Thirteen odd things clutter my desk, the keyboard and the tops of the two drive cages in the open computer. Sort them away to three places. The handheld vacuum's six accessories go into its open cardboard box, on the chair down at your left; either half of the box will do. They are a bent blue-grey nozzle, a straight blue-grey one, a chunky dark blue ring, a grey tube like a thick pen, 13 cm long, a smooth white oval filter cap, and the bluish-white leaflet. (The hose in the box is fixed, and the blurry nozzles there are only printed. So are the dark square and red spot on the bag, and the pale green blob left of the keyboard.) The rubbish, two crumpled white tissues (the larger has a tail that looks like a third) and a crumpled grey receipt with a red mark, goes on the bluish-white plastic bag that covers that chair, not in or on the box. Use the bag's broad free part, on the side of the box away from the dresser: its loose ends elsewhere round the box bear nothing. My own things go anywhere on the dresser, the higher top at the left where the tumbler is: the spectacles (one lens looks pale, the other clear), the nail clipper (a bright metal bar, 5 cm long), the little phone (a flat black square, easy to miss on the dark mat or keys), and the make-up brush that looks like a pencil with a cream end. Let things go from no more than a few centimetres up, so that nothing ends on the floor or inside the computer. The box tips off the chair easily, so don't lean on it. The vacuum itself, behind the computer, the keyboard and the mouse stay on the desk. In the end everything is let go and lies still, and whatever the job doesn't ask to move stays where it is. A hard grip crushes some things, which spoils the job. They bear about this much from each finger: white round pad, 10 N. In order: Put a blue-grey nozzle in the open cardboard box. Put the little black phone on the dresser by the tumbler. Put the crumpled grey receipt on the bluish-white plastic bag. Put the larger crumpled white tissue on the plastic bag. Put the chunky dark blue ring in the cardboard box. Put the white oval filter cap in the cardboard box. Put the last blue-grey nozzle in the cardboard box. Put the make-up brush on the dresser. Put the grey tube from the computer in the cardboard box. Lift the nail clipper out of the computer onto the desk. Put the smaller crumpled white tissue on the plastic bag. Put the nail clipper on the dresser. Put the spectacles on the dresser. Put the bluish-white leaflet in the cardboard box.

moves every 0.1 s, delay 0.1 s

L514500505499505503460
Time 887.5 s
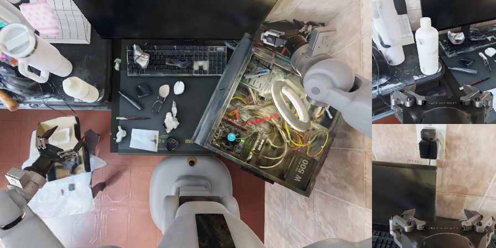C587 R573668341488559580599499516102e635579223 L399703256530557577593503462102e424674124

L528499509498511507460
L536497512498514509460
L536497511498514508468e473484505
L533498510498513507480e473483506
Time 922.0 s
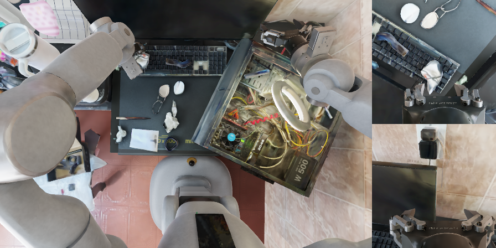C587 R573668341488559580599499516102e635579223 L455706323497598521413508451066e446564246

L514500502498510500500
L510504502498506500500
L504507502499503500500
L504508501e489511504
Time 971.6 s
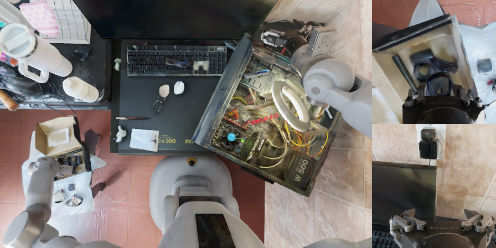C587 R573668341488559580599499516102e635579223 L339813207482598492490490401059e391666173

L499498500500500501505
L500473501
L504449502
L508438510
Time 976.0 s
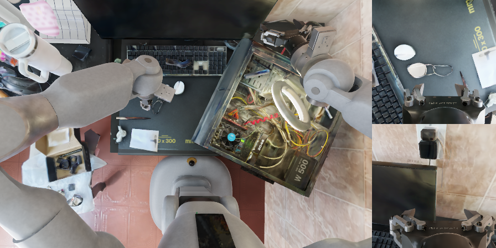C587 R573668341488559580599499516102e635579223 L473718286499600498460498408069e422582247

L532508520501502499500e531507517
L531508521e531508515
L530508521501502499500
L519505513
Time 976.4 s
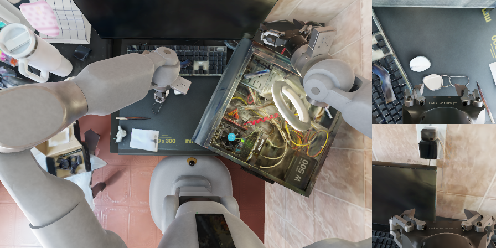C587 R573668341488559580599499516102e635579223 L485722294500600499457499410069e433585253

L516504511
L518504511500501499500
L521505511
L513503508
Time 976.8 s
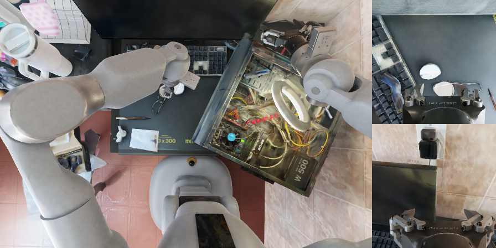C587 R573668341488559580599499516102e635579223 L492724298501600499456500410069e439589257

L508505505
L506508503
L506509503
L506507503e499512503
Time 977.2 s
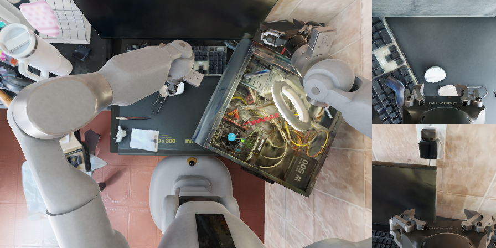C587 R573668341488559580599499516102e635579223 L494726300501600499456500410069e442591258

L506505503e497511502
L504505501
L503504502
L503504503
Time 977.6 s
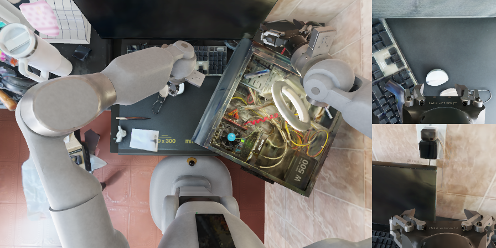C587 R573668341488559580599499516102e635579223 L496729301502600499456500410069e442595259

L504504502
L503502501
L502500501
L502499501
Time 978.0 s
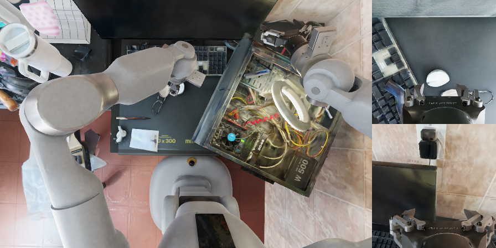C587 R573668341488559580599499516102e635579223 L496730301502600499456500410069e443596259

L502499501
hold
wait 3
L500503500500499499509
L500505500500497499509
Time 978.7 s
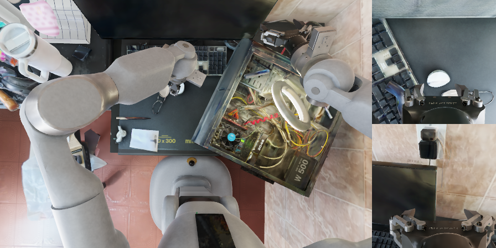C587 R573668341488559580599499516102e635579223 L497730302502600499456500410070e443597260

L499507499499495500506
L500506500500495500500
L500506500500495500500
L501506498499495500500
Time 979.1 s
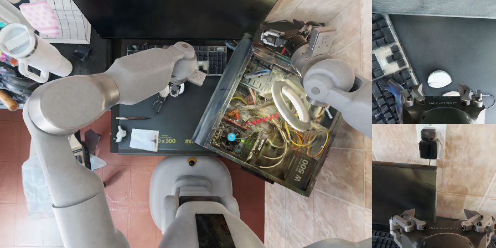C587 R573668341488559580599499516102e635579223 L497732302502600499461500408076e443598260

L500507499499496500500
L501506500
L500506499500498500500
L500506499
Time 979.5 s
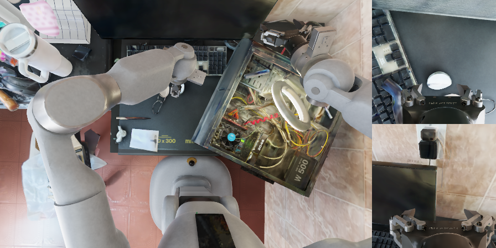C587 R573668341488559580599499516102e635579223 L497735302502600499466500406076e443601260

L500507498
L500507499
L500507499
L500507499
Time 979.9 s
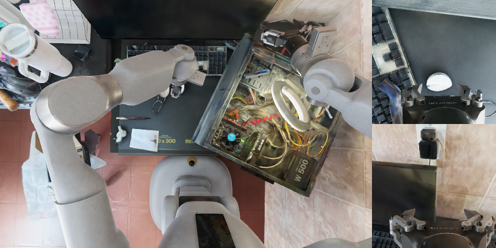C587 R573668341488559580599499516102e635579223 L497737302502600499467500406076e443602261

L500507499
L499507499
L499507499
L499507499
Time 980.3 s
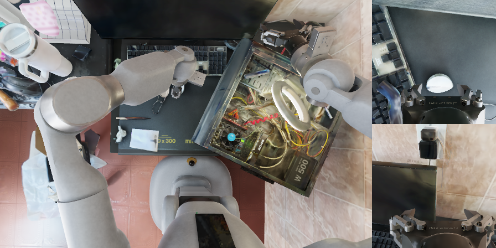C587 R573668341488559580599499516102e635579223 L498739302502600499467500406076e444604261

L499507499
L499507499
L499507499
L499505499
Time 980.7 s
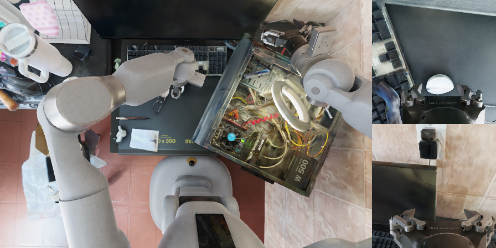C587 R573668341488559580599499516102e635579223 L498742302502600499467500406077e444606261

L499503499
hold
hold
hold
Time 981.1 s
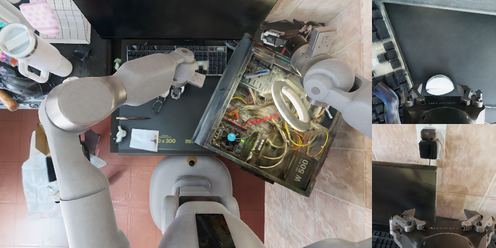C587 R573668341488559580599499516102e635579223 L497742302502600499467500406077e445606261

hold
L500500500500500500495
L500500500500500500495
L500500500500500500495
L500500500500500500495
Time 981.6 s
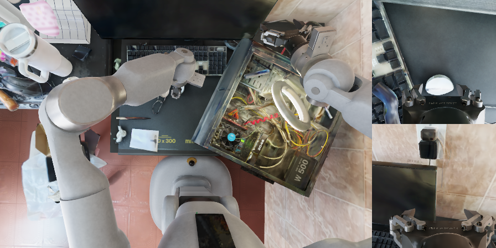C587 R573668341488559580599499516102e635579223 L497743302502600499467500406073e445606261

L500500500500500500495
L500500500500500500495
L500500500500500500495
L500500500500500500495
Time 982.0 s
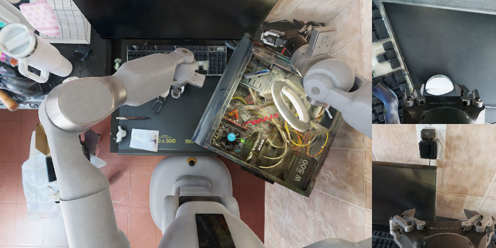C587 R573668341488559580599499516102e635579223 L497743302502600499467500406067e445606261

L500500500500500500495
L500500500500500500495
L500500500500500500495
L500500500500500500495
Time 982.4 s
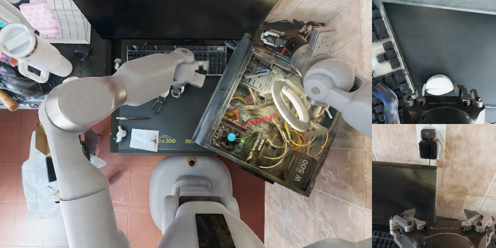C587 R573668341488559580599499516102e635579223 L497743302502600499467500406061e445606261

hold
hold
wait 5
L496476497
L492453495500500499500
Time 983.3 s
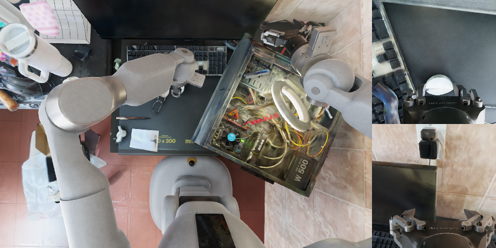C587 R573668341488559580599499516102e635579223 L497741301502600499466499406060e443605261

L482458491502497497500
L475478482503495495500
L480495479500497497500
L482495482500496496500e478486487
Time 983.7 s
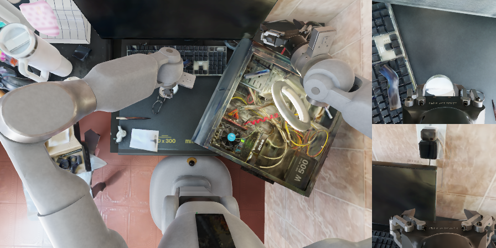C587 R573668341488559580599499516102e635579223 L490729298506600502471504405060e430595255

L477493483502494494500e469484482
L466494480503493495500
L471495475502494494500
L472495475502495495500
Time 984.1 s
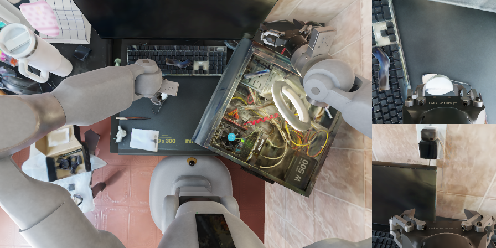C587 R573668341488559580599499516102e635579223 L480726292513599507479509403060e417590247

L470495477502495495500e465490471
L472495477501495495500e469490470
L471495478501495496500
L471496478502496496500
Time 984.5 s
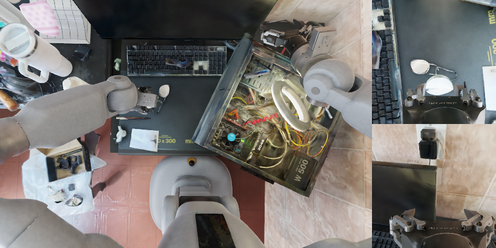C587 R573668341488559580599499516102e635579223 L467725283519598511487514402060e403588235

L472496477502496495500
L472496477501496496500
L472496479501496496500e474500459
L473495479501496496500e475503456
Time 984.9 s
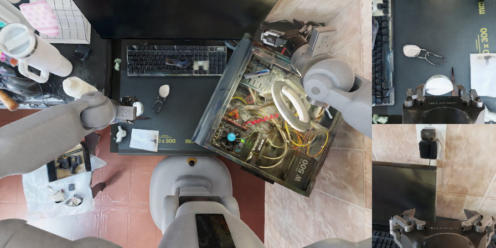C587 R573668341488559580599499516102e635579223 L456723276523596515493517402059e391588221

L471496479501496496500
L473497479502496496500
L473497480502495495500
L475498479502495494500
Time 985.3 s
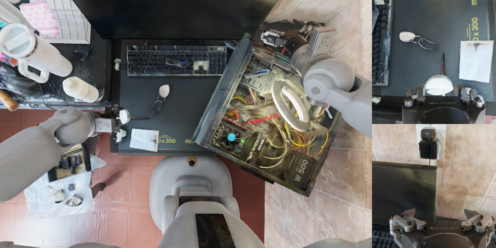C587 R573668341488559580599499516102e635579223 L442722267527594519500520402059e380591199

L474500481503494494500
L472502481503494495500
L467504479502494496500
L468506480501494495500
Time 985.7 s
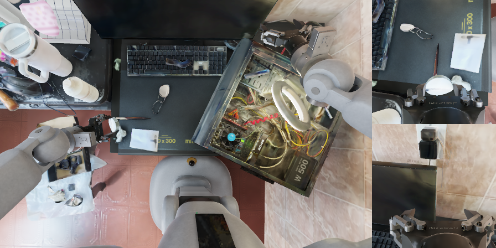C587 R573668341488559580599499516102e635579223 L431722259534591525510524403059e379586186

L467508481501494496500
L467509482502494497500
L468510481501494497500
L468513481498494501500
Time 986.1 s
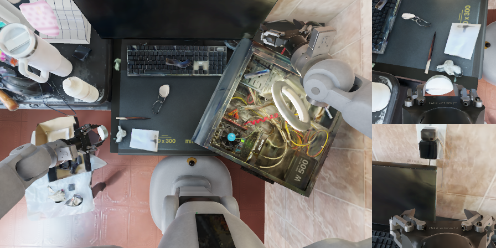C587 R573668341488559580599499516102e635579223 L419725251537588530519525405059e382579185

L468514483496494504500
L471515483495495505500
L470517482494495505500
L471518483494495505500
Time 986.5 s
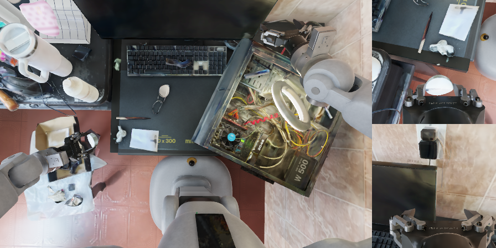C587 R573668341488559580599499516102e635579223 L407731244531591528525521405059e382578186

L473520483495494505500
L474521483495494504500
L475522483495495504500
L474523484495495505500
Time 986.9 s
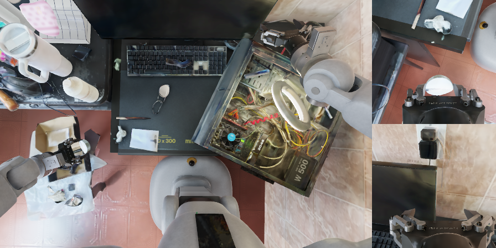C587 R573668341488559580599499516102e635579223 L396738237523594523531516406059e381581188

L475524484495495504500
L476525485495495504500
L475525486495495504500
L477524487495495504500
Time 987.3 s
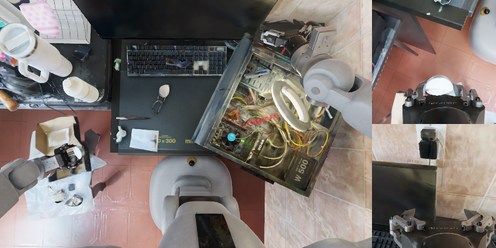C587 R573668341488559580599499516102e635579223 L386748231516597518537511408059e378588188

L476525487496495505500
L477525488496495505500
L478526486495495504500
L477525487495495504500
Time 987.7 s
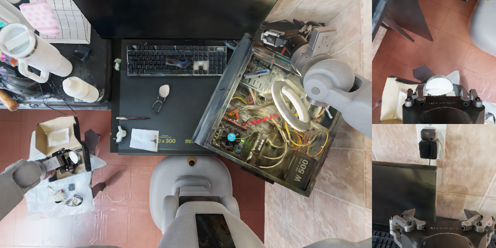C587 R573668341488559580599499516102e635579223 L377758225509599512542507410059e376598186

L476525487495495505500
L476525487496495505500
L477525488496495504500
L476526487495494504500
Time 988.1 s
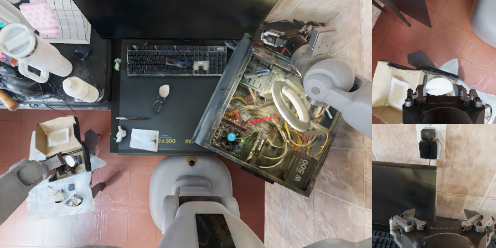C587 R573668341488559580599499516102e635579223 L368768219502600505548503412059e374609183

L476526489495494505500
L479528491495494505500
L482530493496494505500
L486532495498496503500
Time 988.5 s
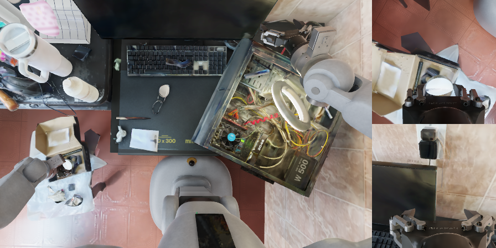C587 R573668341488559580599499516102e635579223 L359780213496600497554500416059e374623178

L488534496
L492535498
L494535499
L497533500
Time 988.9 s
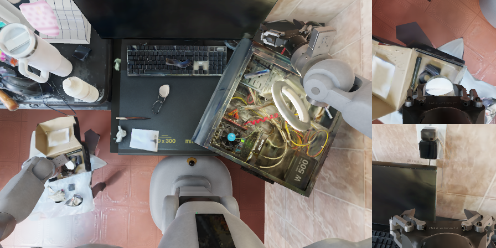C587 R573668341488559580599499516102e635579223 L356794211494600496555500417059e377639175

L498528500
L499522500
L499512501
L499511500
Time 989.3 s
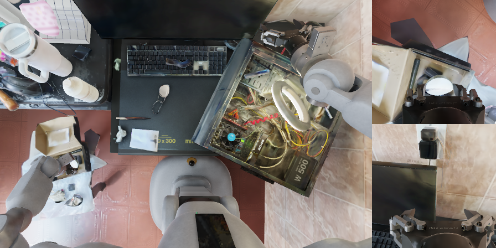C587 R573668341488559580599499516102e635579223 L355804211494600496556500417059e382650175

L500512501
L503513499
L501510500
L501508501
